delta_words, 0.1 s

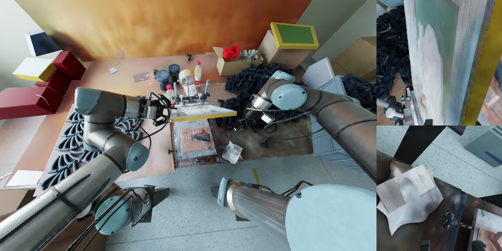R 279 556 255, -32 88 -35, -82 -44 -36, 45. L -72 426 294, 68 66 33, -23 62 -75, 36. Camera 741, 0 89 46, 100 0 0

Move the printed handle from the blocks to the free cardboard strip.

R left 5 up 16 away 13 tipaway 6 ccw 6 tipleft 2 close 2 L left 3 up 23 away 18 tipnear 6 ccw 1 close 1
